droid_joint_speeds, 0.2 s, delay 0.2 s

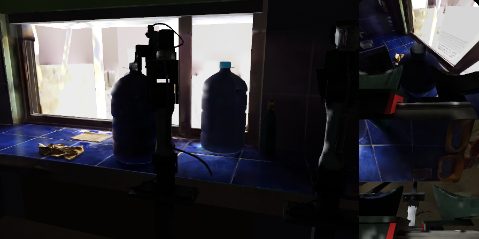R joints -11 85 111 -87 -5 -10, 275 -294 327, 49 -1 -87, 0 -100 1, 87. L joints 18 65 76 -12 -40 -1, 291 463 434, 53 85 -2, 85 -53 0, 86. Camera -852 -73 475, 93 30 -22, 31 -95 0

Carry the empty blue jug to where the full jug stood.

done
